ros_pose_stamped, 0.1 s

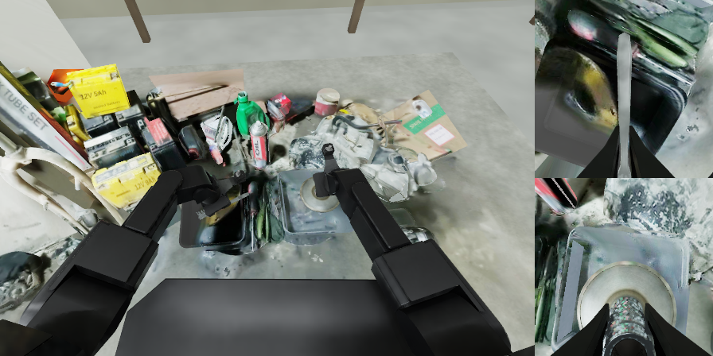R 592 -141 153, 49 11 -86, 20 -98 -1, 34. L 526 162 137, 13 -18 -97, -88 -48 -3, 9. Base. Camera 218 24 780, 53 1 -85, 1 -100 0
right_pose: {position: {x: 0.5915, y: -0.1410, z: 0.1533}, orientation: {x: -0.960, y: -0.097, z: -0.260, w: 0.031}}
right_gripper: {position: 0.0340}
left_pose: {position: {x: 0.5259, y: 0.1625, z: 0.1366}, orientation: {x: 0.855, y: -0.506, z: 0.104, w: 0.044}}
left_gripper: {position: 0.0087}
base: {forward: 0.0000, left: 0.0000, turn_left: 0.000}

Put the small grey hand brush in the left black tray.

right_pose: {position: {x: 0.5947, y: -0.1380, z: 0.1422}, orientation: {x: -0.960, y: -0.096, z: -0.261, w: 0.031}}
right_gripper: {position: 0.0000}
left_pose: {position: {x: 0.5372, y: 0.1806, z: 0.1359}, orientation: {x: 0.888, y: -0.445, z: 0.109, w: 0.034}}
left_gripper: {position: 0.0000}
base: {forward: -0.0001, left: -0.0003, turn_left: 0.000}
